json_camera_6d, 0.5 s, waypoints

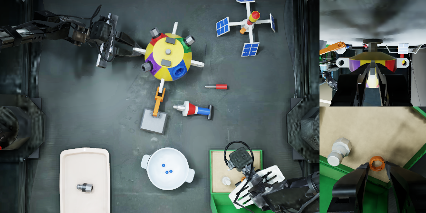R 258 224 868, 1 7 100, 85 -52 3, 25. L -64 -163 861, 93 24 26, 23 -97 7, 8. Camera 907, -1 -8 -100
{"right": {"position": [0.258, 0.224, 0.868], "rotation": [-0.522, -0.850, 0.064, 0.853, -0.522, 0.027], "gripper": 0.025}, "left": {"position": [-0.064, -0.163, 0.861], "rotation": [-0.274, 0.007, 0.962, 0.232, -0.970, 0.073], "gripper": 0.008}}

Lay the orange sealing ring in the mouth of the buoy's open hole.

{"right": {"position": [0.251, 0.205, 0.826], "rotation": [-0.516, -0.857, 0.004, 0.857, -0.516, 0.010], "gripper": 0.000}, "left": {"position": [-0.064, -0.163, 0.861], "rotation": [-0.274, 0.009, 0.962, 0.231, -0.970, 0.074], "gripper": 0.000}}
